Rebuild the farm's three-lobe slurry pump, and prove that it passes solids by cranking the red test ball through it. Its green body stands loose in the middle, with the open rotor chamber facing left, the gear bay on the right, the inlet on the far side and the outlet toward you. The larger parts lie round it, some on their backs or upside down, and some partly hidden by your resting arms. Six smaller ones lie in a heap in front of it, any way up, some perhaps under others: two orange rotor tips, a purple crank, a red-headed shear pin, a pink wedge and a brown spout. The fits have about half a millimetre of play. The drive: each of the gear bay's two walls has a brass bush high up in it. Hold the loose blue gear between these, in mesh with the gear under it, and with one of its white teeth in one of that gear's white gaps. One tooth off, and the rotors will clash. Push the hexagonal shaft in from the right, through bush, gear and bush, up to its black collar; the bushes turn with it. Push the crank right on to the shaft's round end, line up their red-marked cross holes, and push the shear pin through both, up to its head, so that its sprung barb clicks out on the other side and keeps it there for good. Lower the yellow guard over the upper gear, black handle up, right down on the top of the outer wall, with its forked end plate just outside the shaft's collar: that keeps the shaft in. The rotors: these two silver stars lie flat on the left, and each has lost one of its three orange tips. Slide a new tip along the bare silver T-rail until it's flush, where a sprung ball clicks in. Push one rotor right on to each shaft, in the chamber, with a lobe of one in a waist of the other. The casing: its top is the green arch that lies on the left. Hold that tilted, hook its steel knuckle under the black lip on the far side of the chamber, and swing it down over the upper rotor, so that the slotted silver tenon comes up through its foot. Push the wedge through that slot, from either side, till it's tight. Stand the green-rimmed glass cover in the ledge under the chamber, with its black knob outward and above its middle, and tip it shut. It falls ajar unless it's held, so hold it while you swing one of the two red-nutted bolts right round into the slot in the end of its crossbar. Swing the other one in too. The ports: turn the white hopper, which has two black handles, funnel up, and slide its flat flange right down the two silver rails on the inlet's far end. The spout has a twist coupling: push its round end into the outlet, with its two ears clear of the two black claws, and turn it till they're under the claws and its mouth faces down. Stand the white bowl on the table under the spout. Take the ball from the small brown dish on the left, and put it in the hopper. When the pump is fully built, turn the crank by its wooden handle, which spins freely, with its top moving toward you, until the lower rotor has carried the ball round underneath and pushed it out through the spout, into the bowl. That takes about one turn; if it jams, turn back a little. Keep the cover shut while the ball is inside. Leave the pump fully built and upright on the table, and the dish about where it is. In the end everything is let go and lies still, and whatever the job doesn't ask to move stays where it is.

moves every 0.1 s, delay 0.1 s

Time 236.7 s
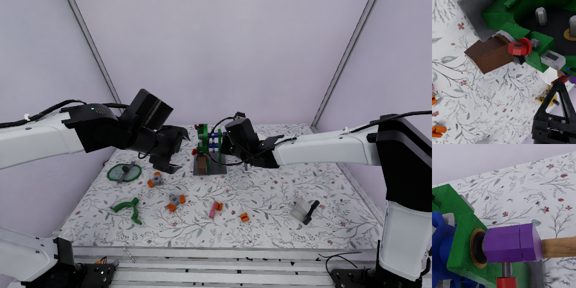C542 R508607371473548584593534510012 L473590337540577550529438573082

R499498506
R499498506
R499499504
R499499502
R498499501
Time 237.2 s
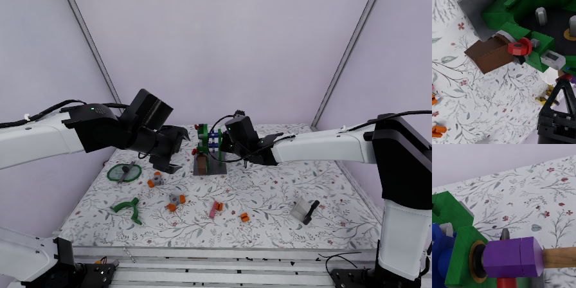C542 R508607373473548584594534510012 L473590337540577550529438573082

R499499501
hold
R499499501
R498499501
R498499501
hold
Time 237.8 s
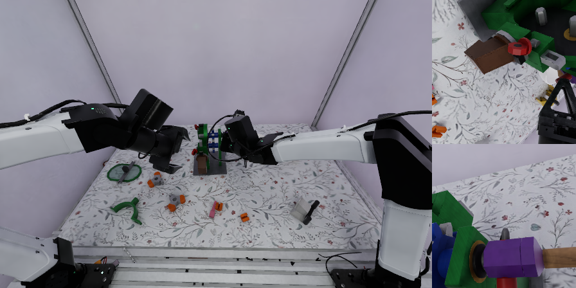C542 R508606373474548584594533510012 L473590337540577550529438573082

hold
hold
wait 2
R500499501500500500514
R500500500500500500514
R500500500500500500513
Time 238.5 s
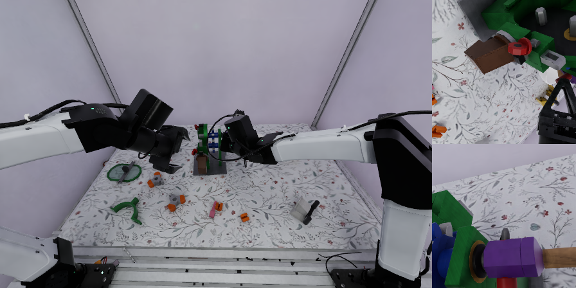C542 R506606373472548583593534511024 L473590337540577550529438573082

R504504498
R505505498
R505505498
R505505498
R505505498
R504505497
R504504497
R504505497
R505504498
R505505498
R504504498
